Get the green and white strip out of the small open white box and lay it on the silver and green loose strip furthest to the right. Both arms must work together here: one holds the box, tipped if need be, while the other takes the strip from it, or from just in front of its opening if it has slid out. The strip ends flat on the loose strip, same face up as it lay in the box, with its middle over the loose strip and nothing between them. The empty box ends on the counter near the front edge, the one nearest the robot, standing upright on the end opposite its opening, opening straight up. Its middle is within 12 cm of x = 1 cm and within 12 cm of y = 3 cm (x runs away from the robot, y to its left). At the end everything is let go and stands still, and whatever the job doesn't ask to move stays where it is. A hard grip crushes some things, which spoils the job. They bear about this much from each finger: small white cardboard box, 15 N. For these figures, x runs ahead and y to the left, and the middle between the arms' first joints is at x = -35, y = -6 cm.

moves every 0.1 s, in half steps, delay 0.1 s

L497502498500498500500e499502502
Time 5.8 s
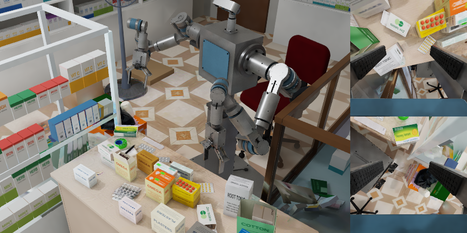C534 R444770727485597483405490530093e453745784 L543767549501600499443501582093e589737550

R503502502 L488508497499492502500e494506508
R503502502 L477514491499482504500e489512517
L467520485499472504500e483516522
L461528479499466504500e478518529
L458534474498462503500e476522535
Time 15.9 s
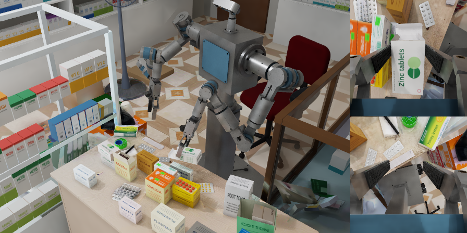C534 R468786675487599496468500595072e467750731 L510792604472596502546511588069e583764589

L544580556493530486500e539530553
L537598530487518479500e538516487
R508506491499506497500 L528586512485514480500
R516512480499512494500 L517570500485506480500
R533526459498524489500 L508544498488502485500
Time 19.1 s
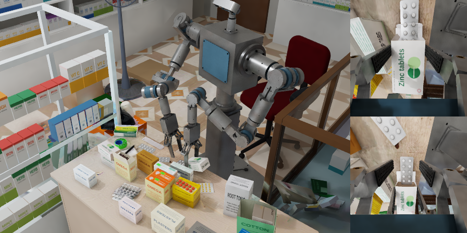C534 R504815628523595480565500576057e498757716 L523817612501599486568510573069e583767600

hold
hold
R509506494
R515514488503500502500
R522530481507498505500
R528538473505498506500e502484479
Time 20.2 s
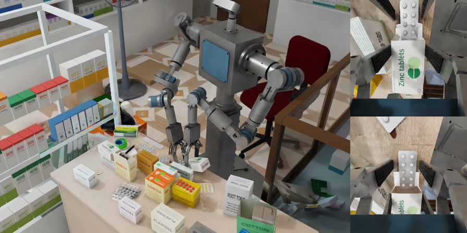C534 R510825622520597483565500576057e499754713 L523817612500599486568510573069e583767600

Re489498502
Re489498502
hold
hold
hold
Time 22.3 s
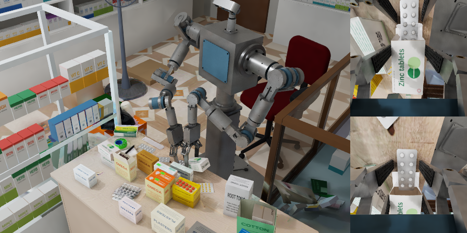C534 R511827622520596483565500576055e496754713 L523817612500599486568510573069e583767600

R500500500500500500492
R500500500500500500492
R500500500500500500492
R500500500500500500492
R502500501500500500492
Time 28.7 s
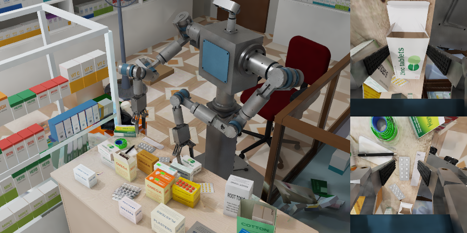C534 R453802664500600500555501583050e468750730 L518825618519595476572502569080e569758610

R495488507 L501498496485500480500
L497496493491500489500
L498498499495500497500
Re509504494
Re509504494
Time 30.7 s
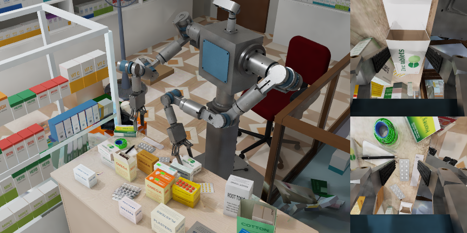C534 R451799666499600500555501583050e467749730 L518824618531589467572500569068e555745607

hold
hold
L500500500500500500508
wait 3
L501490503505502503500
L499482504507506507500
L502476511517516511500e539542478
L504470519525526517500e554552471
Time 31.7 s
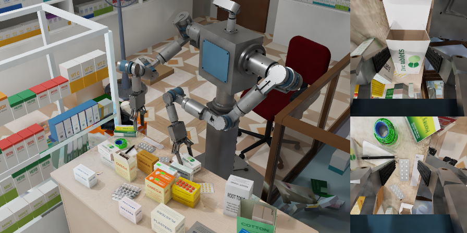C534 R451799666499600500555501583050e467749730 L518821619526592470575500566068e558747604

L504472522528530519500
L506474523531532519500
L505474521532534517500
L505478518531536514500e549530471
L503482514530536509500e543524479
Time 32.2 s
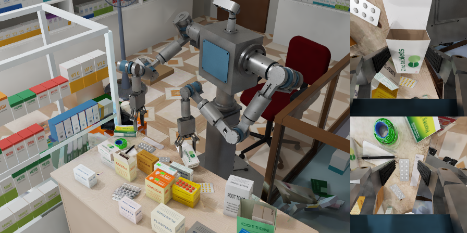C534 R451799666499600500555501583050e467749730 L519813625504600494592499538068e571757592

L502484511533534505500
L502482508533536505500
L502482508531536504500
L498482506534532504500e517498471
L496482502538530501500e514496473
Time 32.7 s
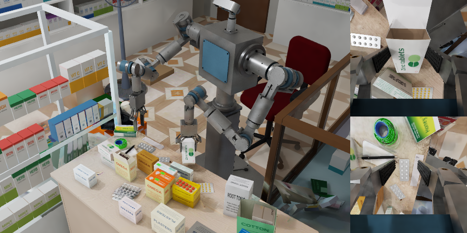C534 R451799666499600500555501583050e467749730 L519808629501597524600498503068e579759583

L492482494543522498500
L486480488545514494500
L484482484546510493500
L484484484549508492500
L486496478549498492500
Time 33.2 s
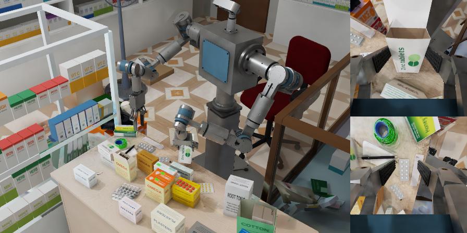C534 R451799666499600500555501583050e467749730 L517804627510581557599499484068e580756576

L488506475549490492500
L490512476542490492500
L490514479533492494500
L494514484522494496500
L496512492512496496500
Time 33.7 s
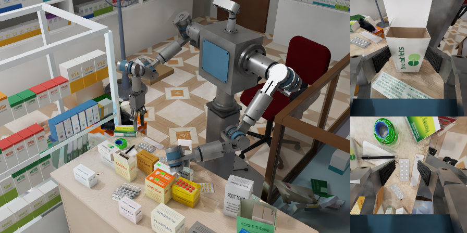C534 R451799666499600500555501583050e467749730 L514807620511549586599498488068e573746571

L498506496
hold
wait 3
L500502500
L500504500
L499504502
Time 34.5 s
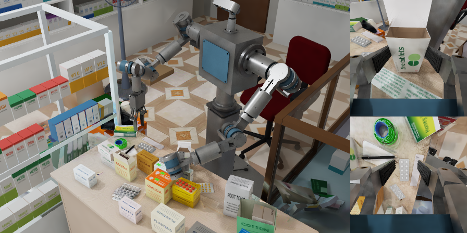C534 R451799666499600500555501583050e467749730 L514808619511545588599498489068e570742570

L500504500
hold
L500504500
L500506500
L500506500
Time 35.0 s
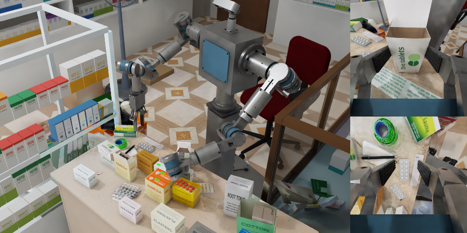C534 R451799666499600500555501583050e467749730 L513809619510545589599498489068e569741570

L500504500
hold
L500504500
L500506500
L500504500
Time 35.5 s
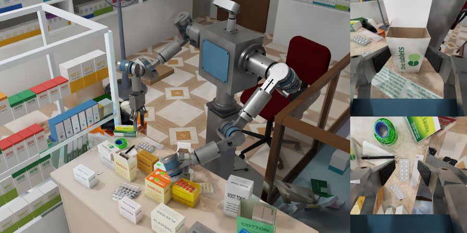C534 R451799666499600500555501583050e467749730 L513810619510545589599498490068e568740570

L500500500
hold
hold
hold
hold
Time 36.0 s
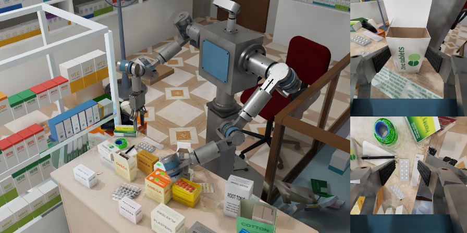C534 R451799666499600500555501583050e467749730 L513810619510545589599498489068e568740570

L500500500500500500517
L500502500500500500517
L500500500500500500512
hold
hold
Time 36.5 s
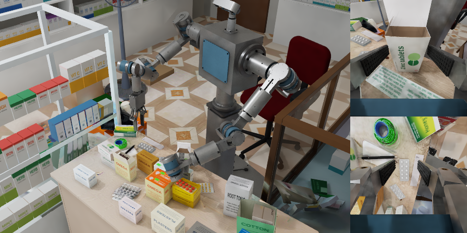C534 R451799666499600500555501583050e467749730 L513810619510545589599498489083e568740570

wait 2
L500492493
L499486487
L497470476
L495454468
L495448465
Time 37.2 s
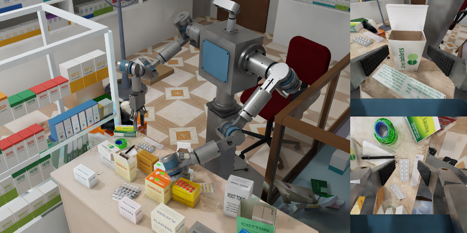C534 R451799666499600500555501583050e467749730 L513806616511545589599498489083e568738568

L495444468
L498446472
L497454476
L497468483
L497480491
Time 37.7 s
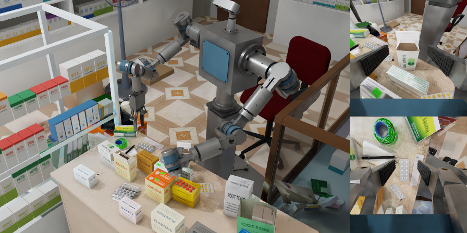C534 R451799666499600500555501583050e467749730 L512792608511545589599498489083e568734564

L501492496
hold
hold
hold
hold
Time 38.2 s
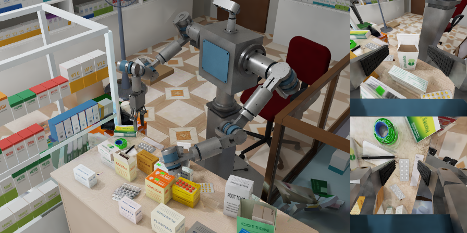C534 R451799666499600500555501583050e467749730 L512791607510545589599498489083e568733563

hold
hold
hold
hold
hold
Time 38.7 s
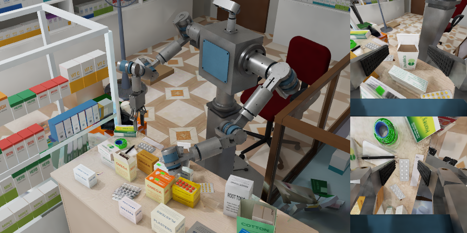C534 R451799666499600500555501583050e467749730 L512790607510545589599498489083e568733563

hold
hold
hold
hold
hold
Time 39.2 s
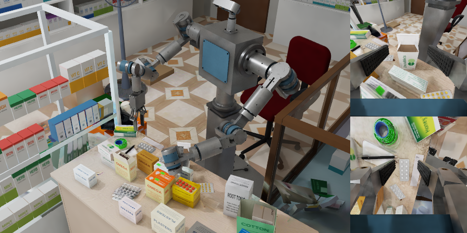C534 R451799666499600500555501583050e467749730 L512790607510545589599498489083e568733563

done
